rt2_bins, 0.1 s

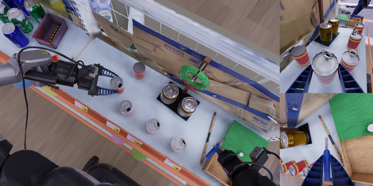R 357 -221 89, 41 41 -81, -28 -79 -54, 15. L 375 218 95, 39 -86 -34, -91 -41 0, 52. Camera 201 4 843, 25 15 -96, 52 -85 0

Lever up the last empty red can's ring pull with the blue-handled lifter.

0 123 117 124 112 126 140 255 128 128 128 128 128 128 152
